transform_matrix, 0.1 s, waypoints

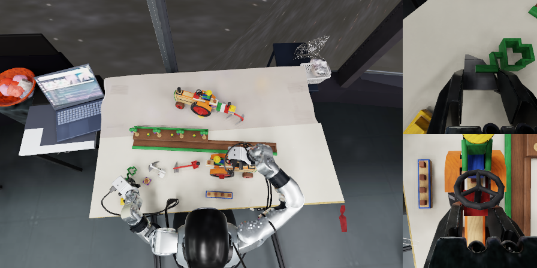R 288 -124 170, 4 50 -87, 99 -10 -2, 25. L 236 372 55, 60 47 -65, 63 -78 1, 35. Camera 77 4 1031, 37 1 -93, -3 -100 -2
right matrix: 0.096 0.995 0.036 0.288 0.861 -0.101 0.499 -0.124 0.500 -0.016 -0.866 0.170; gripper: 0.025
left matrix: 0.498 0.630 0.597 0.236 0.418 -0.777 0.471 0.372 0.760 0.015 -0.649 0.055; gripper: 0.035

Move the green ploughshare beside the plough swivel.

right matrix: 0.076 0.995 0.059 0.289 0.856 -0.095 0.508 -0.122 0.512 0.011 -0.859 0.163; gripper: 0.012
left matrix: 0.486 0.644 0.591 0.233 0.438 -0.765 0.473 0.371 0.756 0.030 -0.653 0.043; gripper: 0.022
